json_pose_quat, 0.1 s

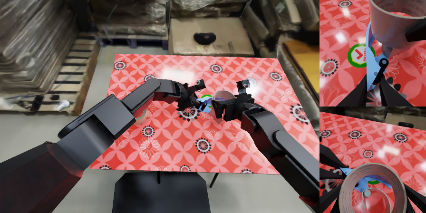R 501 -236 113, 81 19 -56, 23 -97 1, 82. L 530 -153 50, 6 -80 -60, -100 -7 -1, 19. Base. Camera 214 27 576, 49 -3 -87, -2 -100 2
{"right": {"position": [0.501, -0.236, 0.113], "rotation": [0.049, -0.877, -0.108, -0.465], "gripper": 0.082}, "left": {"position": [0.530, -0.153, 0.050], "rotation": [0.304, 0.653, -0.611, 0.330], "gripper": 0.019}, "base": [0.000, 0.000, 0.000]}

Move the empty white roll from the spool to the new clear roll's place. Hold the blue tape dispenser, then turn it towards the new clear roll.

{"right": {"position": [0.502, -0.236, 0.126], "rotation": [0.055, -0.867, -0.104, -0.484], "gripper": 0.041}, "left": {"position": [0.530, -0.153, 0.051], "rotation": [0.303, 0.653, -0.610, 0.330], "gripper": 0.000}, "base": [0.000, 0.000, -0.001]}
